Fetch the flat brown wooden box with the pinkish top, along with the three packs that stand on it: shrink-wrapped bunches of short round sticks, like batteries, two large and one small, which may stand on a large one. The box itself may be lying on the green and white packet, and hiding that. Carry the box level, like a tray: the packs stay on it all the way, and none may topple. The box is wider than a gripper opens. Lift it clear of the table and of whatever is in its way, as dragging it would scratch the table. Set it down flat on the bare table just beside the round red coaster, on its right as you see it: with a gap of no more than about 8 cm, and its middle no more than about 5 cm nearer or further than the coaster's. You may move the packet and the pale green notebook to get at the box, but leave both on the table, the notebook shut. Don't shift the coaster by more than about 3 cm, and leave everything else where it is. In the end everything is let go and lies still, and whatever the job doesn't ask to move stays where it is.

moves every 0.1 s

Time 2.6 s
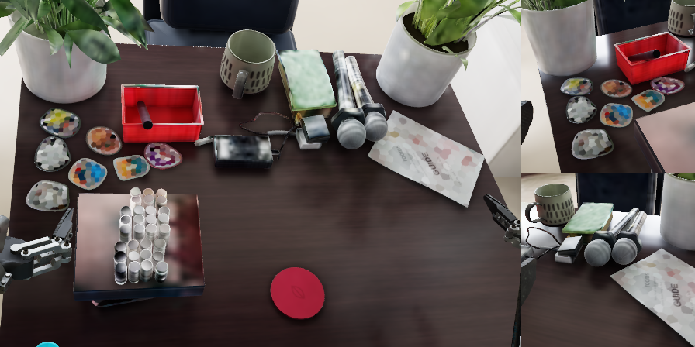C553 R620658373462526589592501540101e652668219 L460661351515532594599501484101e469667195

R492502501499499499500 L500501500500502502500
R484503501498497499500 L501503499499504504500
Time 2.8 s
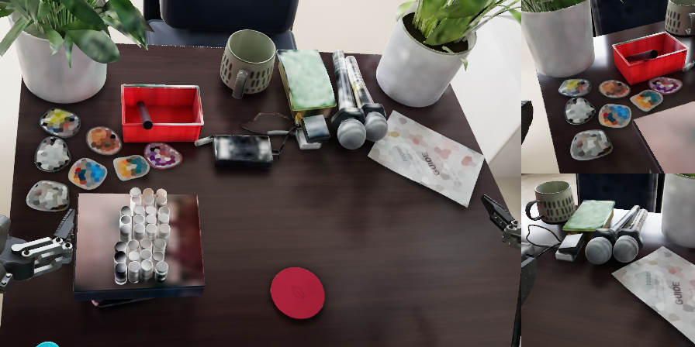C553 R619659373461527588591501540101e653667220 L460661351517532593598502482101e467666195

R463506503496494497500e528487513 L500507498498508510485e467473495
R448509505494492495500e539483524 L500509498497512514485e456463497
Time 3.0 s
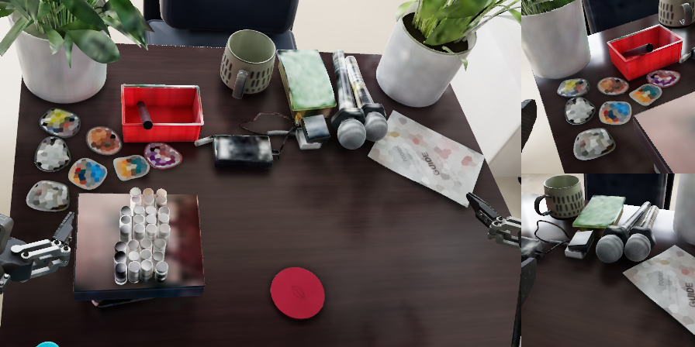C553 R611661374459531586590500543101e658666223 L461662351520535592596510475093e461661194

R436513501492489495500 L500513497495514515478
R437511501493489496500 L499512497496514515486
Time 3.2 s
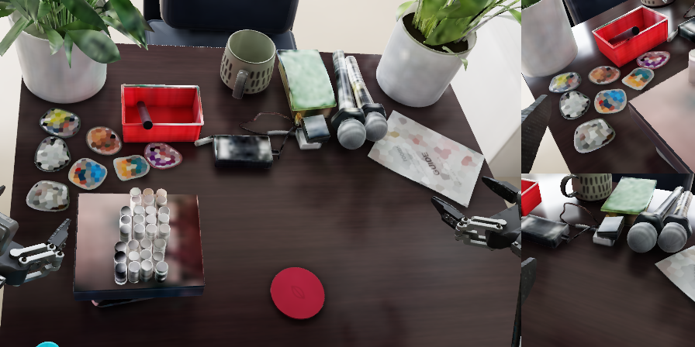C553 R599664374454538580587499550101e665663231 L462665350526540588591519464080e453654194

R438509499493489496500e534488549 L499511498497513515481
R438509497493489496500e547470558 L499511498497513515487
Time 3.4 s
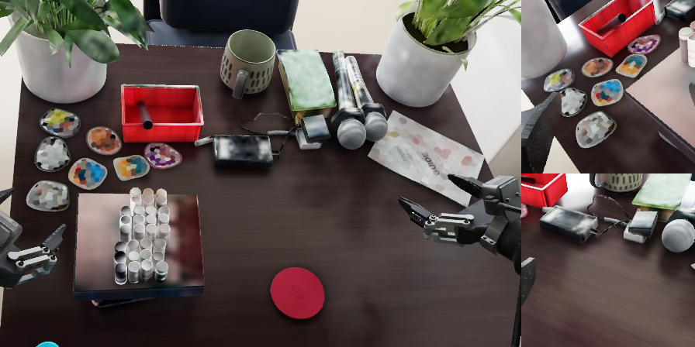C553 R587666374450543575583500556101e671661242 L462667350530546584585527455070e447649196

R439511493493489494500 L500510498497514515481e471471512
R440512490493489494500 L499510498497514515487e472471513
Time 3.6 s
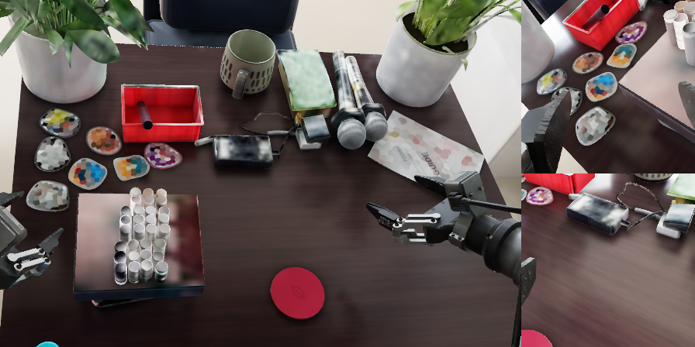C553 R575669372446549569579500561101e679654256 L463669349533551579576535445059e441644198

R440511487494489494500 L500511497496513515481
R442512486494489493500 L500510498496513515486
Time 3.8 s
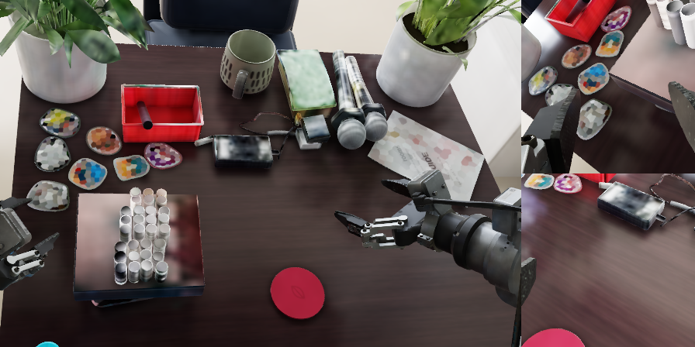C553 R563672368444555562574500567101e682649271 L464671348535557574566541437048e436639201

R442511482494488492500e502468585 L501509498497514515480
R445511482495488491500e491469585 L500509498497514515487
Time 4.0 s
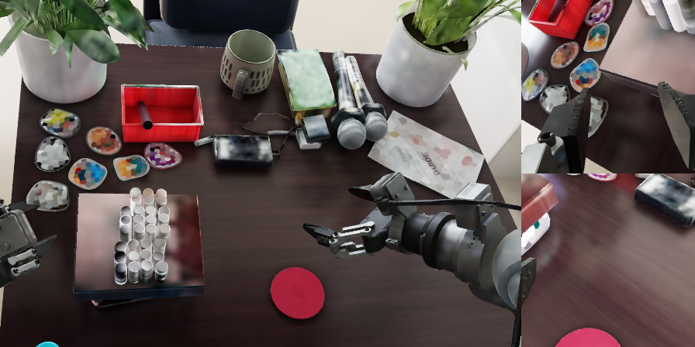C553 R552674364442561555569500572101e680643288 L464673348536563569555546430037e432634205

R445512479495489491500e480474582 L500510498497514515481
R445512477495489492500 L500509498497514515487
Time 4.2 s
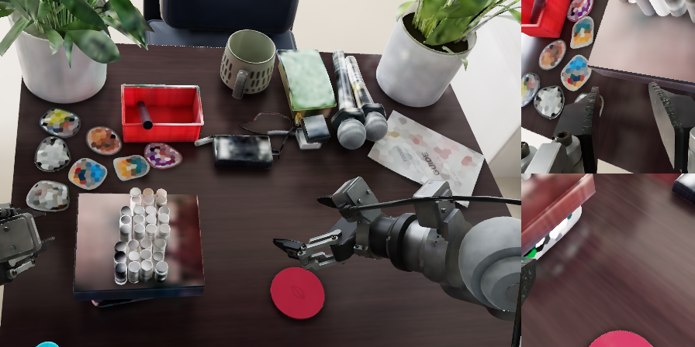C553 R541677358442566548563499577101e675639303 L464675347536569563542549423026e428630209

R447511476495489493500 L501510498497514515481
R449512477495490493500e456483565 L501509498497514515487
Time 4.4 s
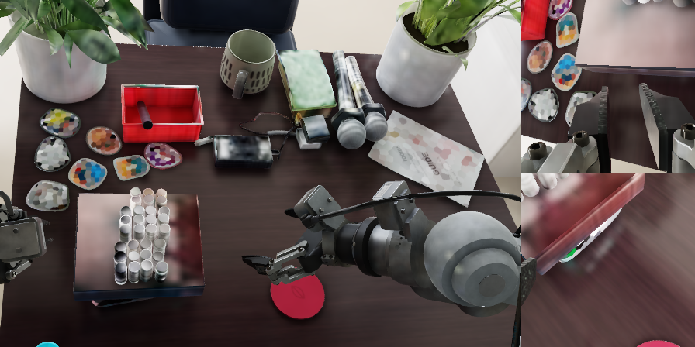C553 R530680352442571540557500582101e667637316 L465678347534574558528551419015e425626213

R457509481496492494500e458485553 L501508498497511512489
R467507486497493494500 L501506499498509510495
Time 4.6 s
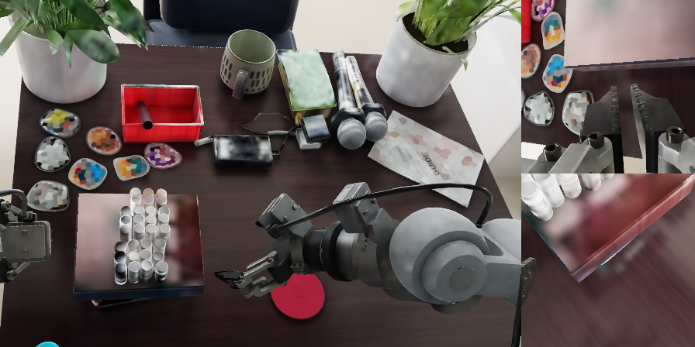C553 R522682347443575535553500585101e658634326 L465679346532578554518551416006e422623216

R479505492498496496500 L500504499499506507493
R486503496 L500502500499504504500
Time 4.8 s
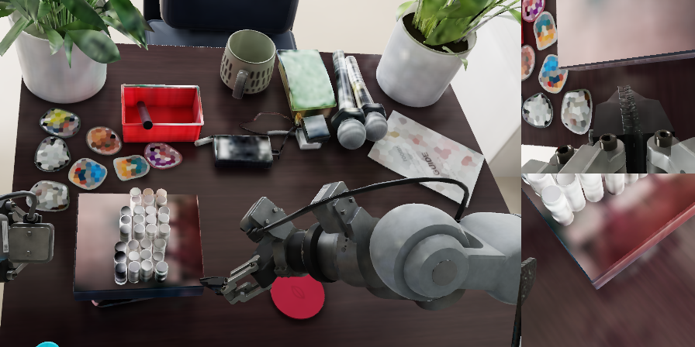C553 R518682345444576533551500586101e653634330 L465680346531580552512551415000e421621218

R494502499e494485510
R498501500e499484507
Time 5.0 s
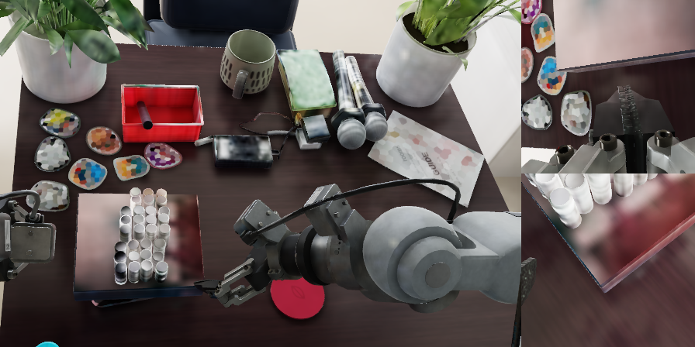C553 R517683345444576533550500586101e652632331 L465680346531580551511550414000e421620219

R502500503
R501501502
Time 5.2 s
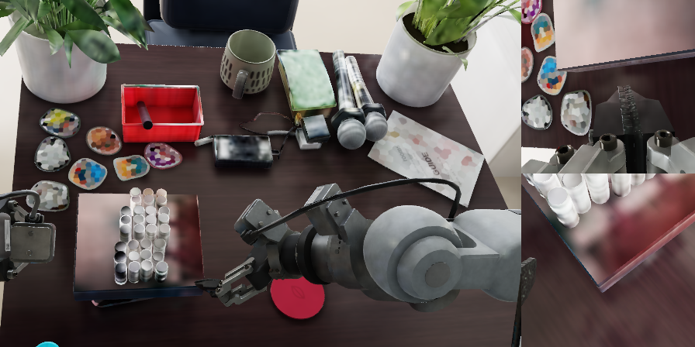C553 R517683345444576533550500586101e652631332 L465680346531580551511550414000e421620219

hold
hold
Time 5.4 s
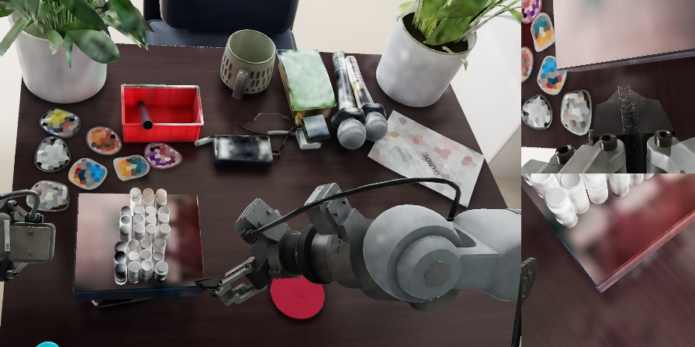C553 R517683345444576533550500586101e652631332 L465680346531580551511550414000e421620219

hold
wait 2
R498505500 L501504500
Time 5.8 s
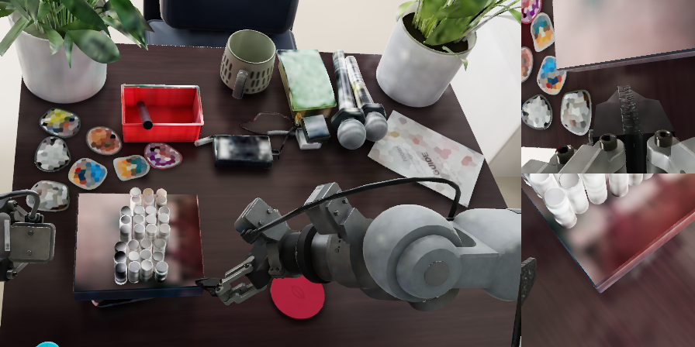C553 R517683346444576533551499586101e652631332 L465680346530580551511551414000e421620219

R497509500 L502509500
R493522499e493495507 L505520501
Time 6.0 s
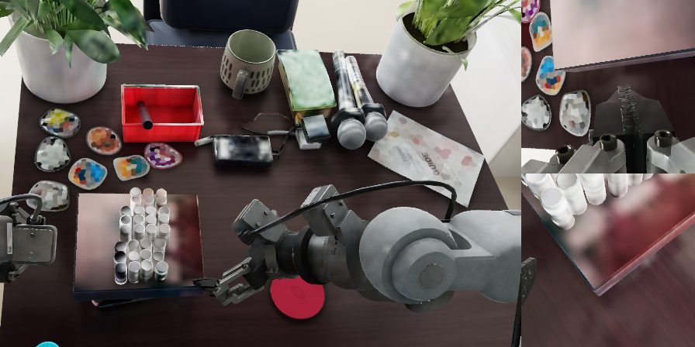C553 R516685346444576533551500586101e651631332 L466682347530580552511551415000e421620219

R490530499e489494509 L506526501
R495523500 L504521499
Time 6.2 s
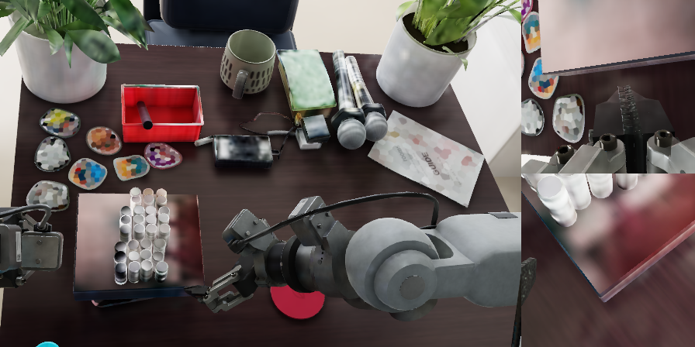C553 R514691345444576533551500586101e649630334 L467687347530580552511551415000e420618221

R494517502 L503517500
R491515504e488491510 L503515504
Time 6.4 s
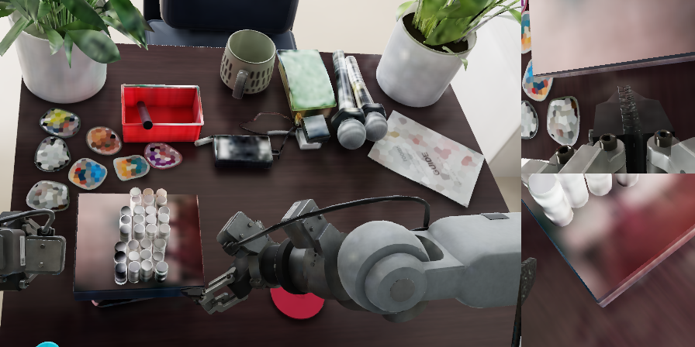C553 R512693346444576533551500586101e647630335 L467690348530580552511551415000e419617222

R492517503e488487511 L504516503
R495513505 L503513502
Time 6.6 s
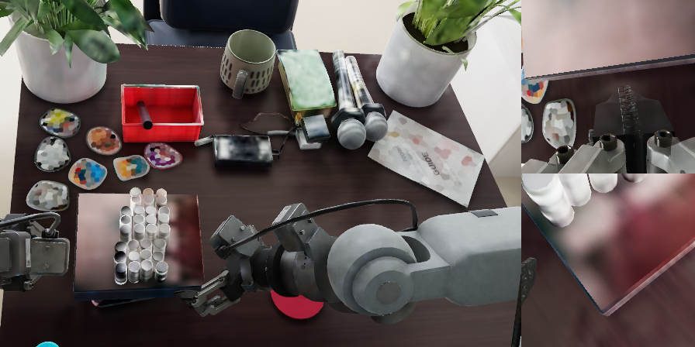C553 R511697347444576533551500586101e645627337 L468693349530580552511551415000e419615224

R496510504 L502510501
R496507502e492490507 L502508501
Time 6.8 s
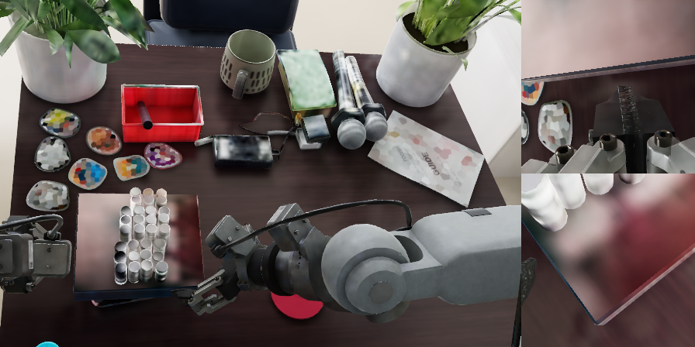C553 R510698348444576533551500586101e643627338 L468694349530580551510551415000e418614225

R496507501e492487508 L502507502
R496506503 L502506502
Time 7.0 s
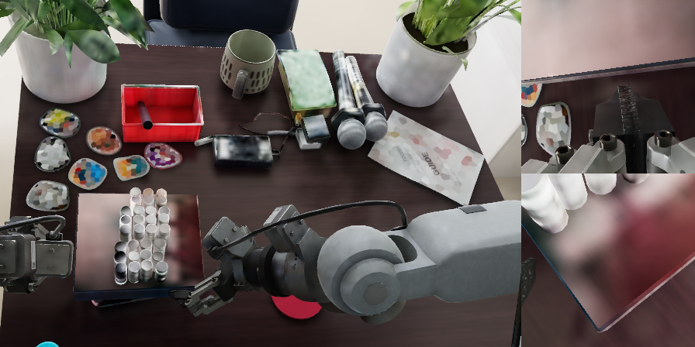C553 R509699348444576533551500586101e642625339 L468695350530580551511551414000e418613227

R497507502 L502506502
R496506502 L502506502
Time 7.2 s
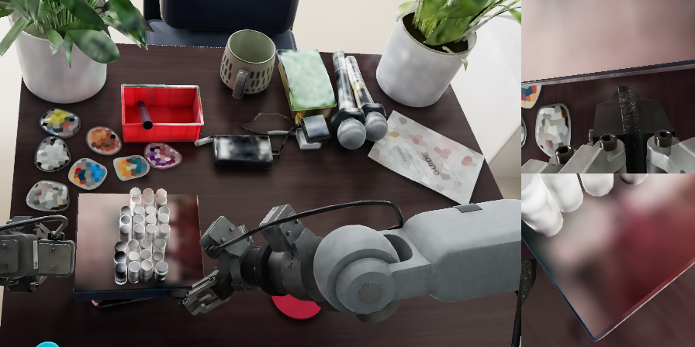C553 R508700349444576533551499586101e641624340 L469696351530580551510551415000e417612228

R497505500e495495504 L501505501
R499503499e496494503 L500502500
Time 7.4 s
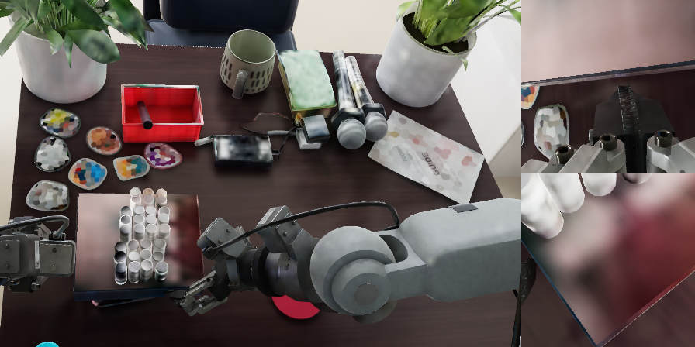C553 R508701349444576533551500586101e640624340 L469697351530580551510551414000e417611229

hold
hold
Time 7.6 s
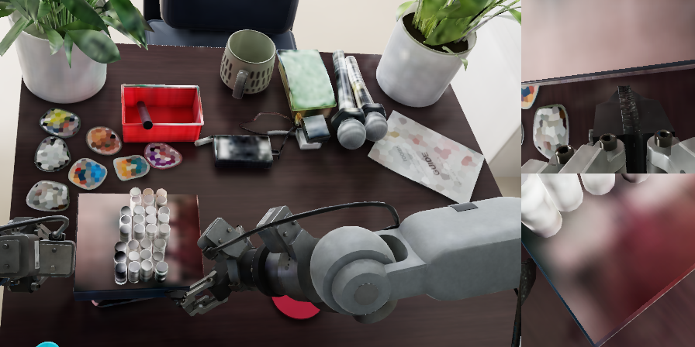C553 R508701349444576533551500586101e640623340 L469697351530580551510551414000e417611229

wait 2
R499499499500500500493 L505500499
R497499498500499500493 L509500499500501499500
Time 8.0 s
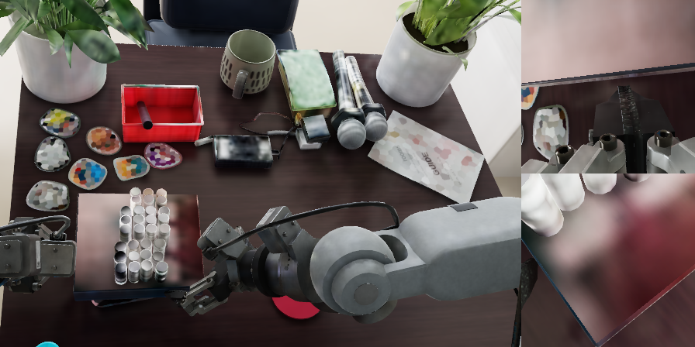C553 R508701348444576533550500586098e640623340 L469697351531580551511551414000e417611229

R494497497500499501486 L512500498
R493496496500499501490 L511500498500502499500
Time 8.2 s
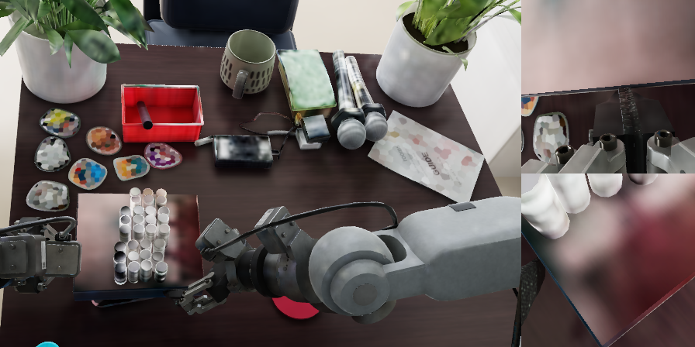C553 R507701348444576533550500586092e639623341 L471697351531580551511551414000e417611230

R491494495499498502488e494492504 L512499496
R488492493499497503490e494491505 L516498495500503498500
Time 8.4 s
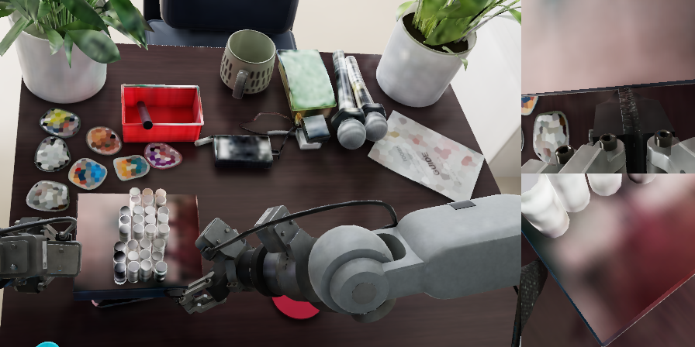C553 R507701348444577532550500587090e639622341 L470697351530580551511551414000e417610230

R487491492500497503493 L518497494500504498500
R485490490500497504493 L521497492499505497500
